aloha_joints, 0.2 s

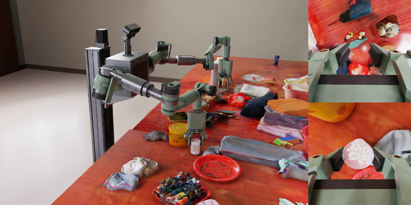R joints -14 64 22 -87 80 95 -42, 539 -181 57, -1 0 -100, 91 41 0, 51. L joints 13 43 -47 -94 -89 118 47, 572 450 215, 0 0 -100, -96 27 0, 43. Torso joints 505. Base. Camera 909 -1716 874, -35 87 -34, 93 37 0
[0.230, 0.758, -0.812, -1.639, -1.553, 2.058, 0.822, 0.57, -0.243, 1.123, 0.390, -1.525, 1.397, 1.654, -0.736, 0.68, 0.505, 0.000, 0.000, 0.000]

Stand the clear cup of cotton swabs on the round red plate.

[0.230, 0.758, -0.812, -1.639, -1.553, 2.058, 0.822, 0.58, -0.232, 1.119, 0.393, -1.527, 1.407, 1.666, -0.736, 0.13, 0.505, 0.000, 0.000, -0.001]
